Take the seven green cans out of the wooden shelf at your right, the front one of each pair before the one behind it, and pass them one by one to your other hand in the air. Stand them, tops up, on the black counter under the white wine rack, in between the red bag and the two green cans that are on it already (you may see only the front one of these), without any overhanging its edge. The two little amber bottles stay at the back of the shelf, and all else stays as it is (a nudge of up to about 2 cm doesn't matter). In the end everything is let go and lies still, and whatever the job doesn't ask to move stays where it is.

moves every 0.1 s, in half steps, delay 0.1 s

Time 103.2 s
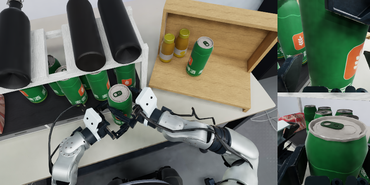C560 R484614310414504552552500586066e566622274 L490630309572505569570497428085e451647238

L505506507500500502467
L502504502500500502480
L502502500500500502486
L502502500500500502486
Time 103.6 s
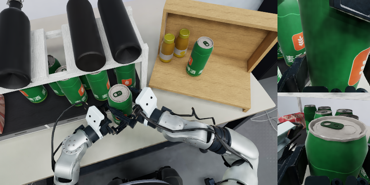C560 R484614310414504552552500586066e566622274 L491631310571506570570497429067e452646239

L502502500500500502486
R502516500496500497521 L506488501506500501490
R504534501491502493521 L508472501512502500490
R525542494490504488514 L493468507512498500490
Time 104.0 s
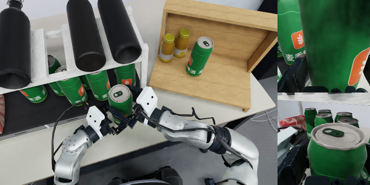C560 R484612310414501551551501586077e566622273 L491632310571507570570497429067e452646239

R546548489490506486500 L476464510516496499490
R569538497494514489500 L456470509512488498490
R575528510495522493500 L446474508511482498490
R567526515495520493500 L451476504511482498490
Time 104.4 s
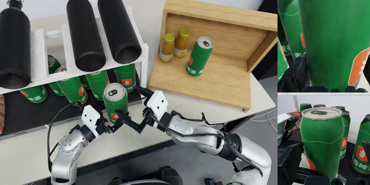C560 R493616309417504556556502583084e572621268 L486631311568507573574498432067e451646238

R565526526495524495500 L447474500510478500490
R569530537495530493500 L439474499512474500490
R565530539495530493500 L441474499512474500490
R568532545495534493500 L439474501510472500490
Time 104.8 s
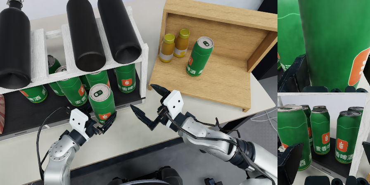C560 R503616313426503567567503574084e578620262 L476632311556507582583498444067e450647234

R573534550493536491500 L433472500512470500490
R564534542493532491500 L441474499510474500490
R568534543493534491500 L439476499510472502490
R574538544493538491500 L433474500512468502490
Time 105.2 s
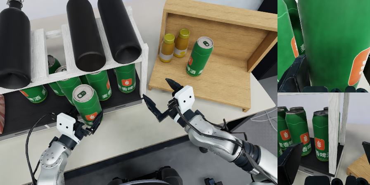C560 R513617320439502579579503561084e580619260 L464632311541507591591498459067e450647230

R563536538493532491500 L445476501512474502490
R567536537493534491500 L439476505512472502490
R575536540493538491500 L428474505512468504490
R562536532494530489500 L439476505510472504490
